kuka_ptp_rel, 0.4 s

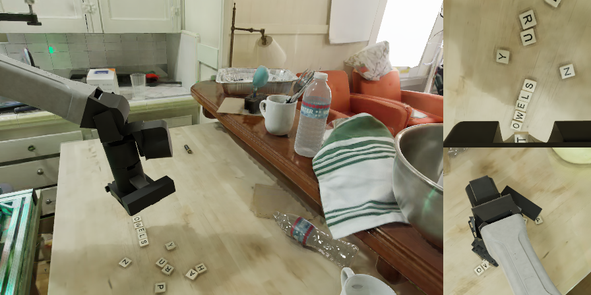R joints -18 102 79 -59 0 57, 329 -64 62, 13 -3 -99, -96 -26 -11, 15. Camera 282 -590 482, 40 79 -46, 90 -44 4

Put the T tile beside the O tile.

PTP_REL {A1 3.67, A2 0.85, A3 -2.69, A4 1.24, A5 0.16, A6 9.28}
GRIP(8.0)
